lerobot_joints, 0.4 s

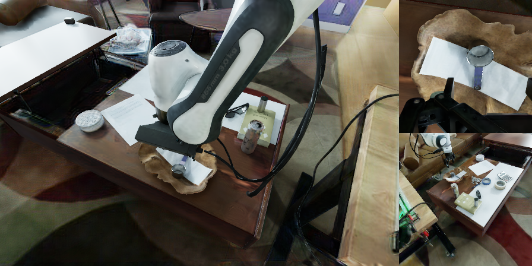R joints 27 64 -4 -93 9 157 89, 582 246 154, -1 0 -100, 95 31 -1, 87. Camera 331 504 673, 36 -54 -76, -81 -59 4
{"j1.pos": 27.4, "j2.pos": 63.9, "j3.pos": -4.0, "j4.pos": -92.7, "j5.pos": 9.0, "j6.pos": 156.8, "j7.pos": 89.1, "grip.pos": 99}

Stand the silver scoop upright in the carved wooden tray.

{"j1.pos": 27.4, "j2.pos": 64.3, "j3.pos": -4.0, "j4.pos": -92.0, "j5.pos": 9.0, "j6.pos": 156.6, "j7.pos": 89.1, "grip.pos": 100}
